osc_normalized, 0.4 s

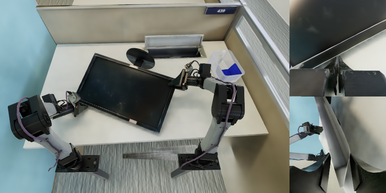R 413 -194 115, 37 87 -32, 16 -40 -90, 39. L 320 323 19, 57 -73 -37, -79 -61 0, 0. Camera -134 -8 870, 52 -3 -85, -2 -100 2

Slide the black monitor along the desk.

[-0.221, 0.083, 0.068, 0.064, 0.077, 0.086, 1.00, 0.118, 0.031, 0.002, -0.042, 0.007, -0.014, 1.00]
